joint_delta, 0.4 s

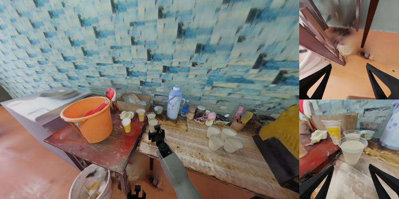R joints -6 -3 26 98 -9 -25 -15, 658 16 67, 95 22 -23, 22 -97 0, 88. L joints -26 5 -14 -85 2 8 -18, 376 162 -301, 79 10 -61, 1 -99 -14, 90. Torso joints -391. Base. Camera 148 60 657, 88 0 -48, 0 -100 0

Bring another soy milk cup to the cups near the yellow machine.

R475502495444500520503502 B500500500
